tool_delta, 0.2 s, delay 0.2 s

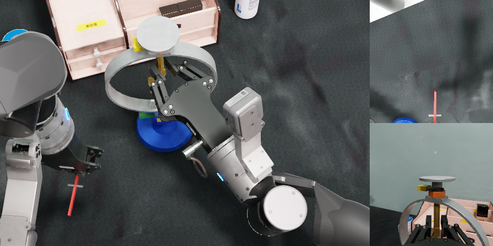R -32 665 423, -61 -21 77, 78 0 62, 17. L -146 714 288, 6 100 7, -99 5 14, 2. Camera 860, 0 89 45, 100 0 0

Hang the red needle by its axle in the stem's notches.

R500501495500500500499 L492502437503494503498
